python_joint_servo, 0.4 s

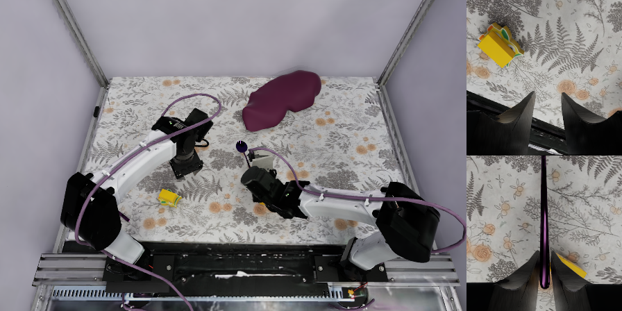R joints 60 85 45 -10 31 31, 236 -41 91, 72 22 -66, 29 -96 1, 10. L joints -33 89 73 -66 -16 -60, 252 170 142, 28 17 -95, 48 -88 -1, 28. Camera -175 25 969, 51 1 -86, 0 -100 -1
right.servo_j([1.040, 1.487, 0.784, -0.177, 0.540, 0.543])
right.gripper.move(0.010)
left.servo_j([-0.579, 1.562, 1.280, -1.148, -0.287, -1.049])
left.gripper.move(0.028)

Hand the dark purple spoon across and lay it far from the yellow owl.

right.servo_j([0.704, 0.985, 0.452, -0.273, 0.366, 0.340])
right.gripper.move(0.000)
left.servo_j([-0.300, 1.104, 0.855, -0.972, -0.538, -0.935])
left.gripper.move(0.033)
